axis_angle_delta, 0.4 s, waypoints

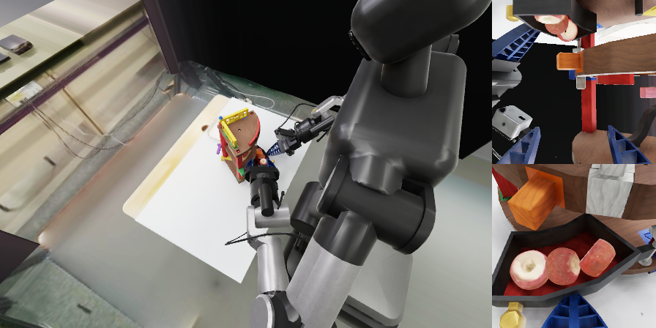R 284 -116 41, 60 53 -60, 66 -75 0, 0. L 275 9 171, 46 -80 -39, 87 50 1, 54. Camera 104 436 910, 24 -45 -86, -88 -47 0

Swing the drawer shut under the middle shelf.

right position: 1.8 3.2 0.3; rotation: 0.06 -0.01 -1.00 7.4
left position: 0.0 0.0 0.0; rotation: -0.78 -0.55 0.28 0.1; gripper: 5.5
